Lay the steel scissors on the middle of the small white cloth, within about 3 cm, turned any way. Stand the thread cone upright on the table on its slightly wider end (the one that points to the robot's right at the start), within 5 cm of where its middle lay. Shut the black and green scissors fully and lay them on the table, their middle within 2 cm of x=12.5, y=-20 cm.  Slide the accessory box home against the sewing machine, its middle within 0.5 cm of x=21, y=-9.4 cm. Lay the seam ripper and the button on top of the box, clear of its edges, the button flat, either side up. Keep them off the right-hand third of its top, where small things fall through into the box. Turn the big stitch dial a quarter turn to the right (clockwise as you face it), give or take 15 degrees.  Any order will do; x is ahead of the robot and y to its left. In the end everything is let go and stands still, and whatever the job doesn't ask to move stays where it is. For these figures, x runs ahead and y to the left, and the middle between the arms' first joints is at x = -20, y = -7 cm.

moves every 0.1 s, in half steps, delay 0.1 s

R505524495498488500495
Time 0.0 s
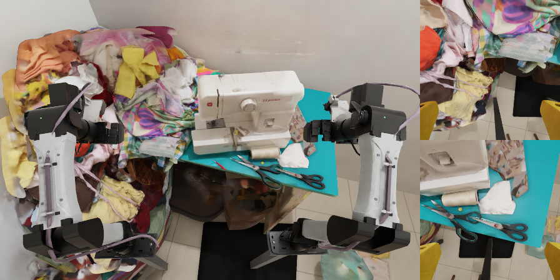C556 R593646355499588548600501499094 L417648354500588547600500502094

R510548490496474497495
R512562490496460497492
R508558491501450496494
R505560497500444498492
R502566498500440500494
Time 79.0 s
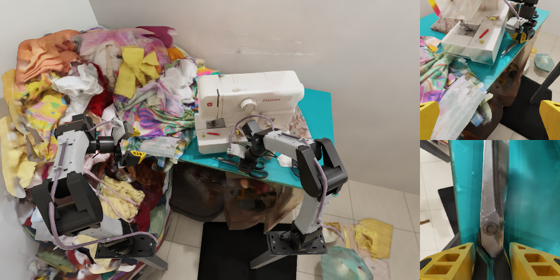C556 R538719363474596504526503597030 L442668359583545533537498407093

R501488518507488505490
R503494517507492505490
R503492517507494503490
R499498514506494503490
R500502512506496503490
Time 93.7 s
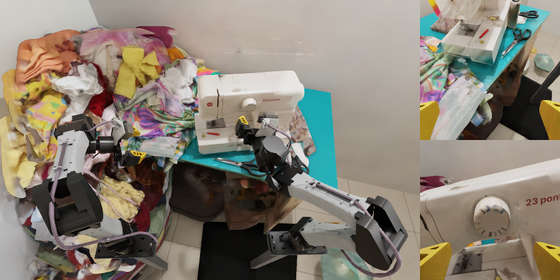C556 R540650375489501599598519510074 L442668359583545533537498407093

hold
hold
hold
hold
hold
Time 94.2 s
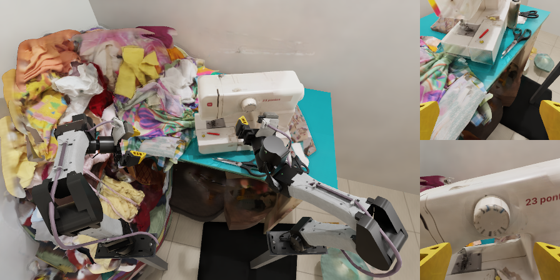C556 R540650375489501599598518510074 L442668359583545533537498407093

hold
hold
hold
hold
hold
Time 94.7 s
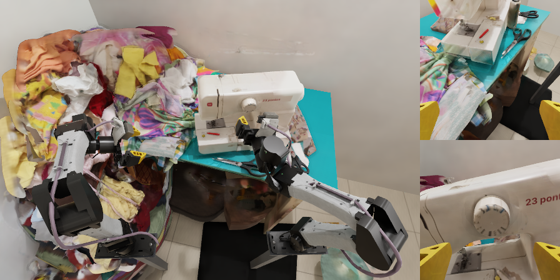C556 R540650375489501599598518510074 L442668359583545533537498407093

hold
hold
hold
hold
hold
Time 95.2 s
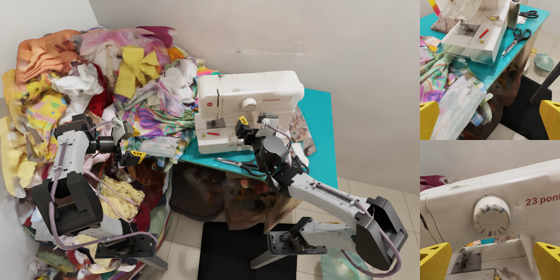C556 R540650375489501599598518510074 L442668359583545533537498407093

done
